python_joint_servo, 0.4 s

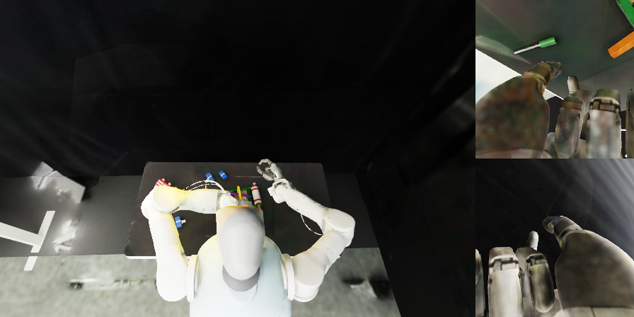R joints 76 -48 -8 87 -36 -38 2, 595 -124 215, 50 83 -26, -83 54 12, 17, tips -35 -83 199, -31 -105 199, -18 -76 102, 2 -77 94, 20 -85 82. L joints 106 -23 -41 101 -120 -13 15, 319 -48 108, 5 -10 -99, 8 -99 10, 18, tips -44 86 193, -43 112 194, -20 77 100, 0 79 94, 18 86 83. Camera -91 25 1366, 54 -2 -84, -2 -100 1
right.servo_j([1.320, -0.830, -0.139, 1.511, -0.630, -0.668, 0.040])
right.gripper.move(0.017)
right.move_thumb(-0.035, -0.083, 0.199)
right.move_index(-0.031, -0.105, 0.199)
right.move_middle(-0.018, -0.076, 0.102)
right.move_ring(0.002, -0.077, 0.094)
right.move_little(0.020, -0.085, 0.082)
left.servo_j([1.848, -0.395, -0.711, 1.758, -2.096, -0.220, 0.256])
left.gripper.move(0.018)
left.move_thumb(-0.044, 0.086, 0.193)
left.move_index(-0.043, 0.112, 0.194)
left.move_middle(-0.020, 0.077, 0.100)
left.move_ring(0.000, 0.079, 0.094)
left.move_little(0.018, 0.086, 0.083)

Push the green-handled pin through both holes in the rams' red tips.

right.gripper.move(0.019)
right.move_thumb(-0.034, -0.084, 0.199)
right.move_ring(0.002, -0.078, 0.094)
left.servo_j([1.748, -0.226, -0.816, 1.590, -2.155, -0.433, 0.529])
left.move_middle(-0.021, 0.077, 0.100)
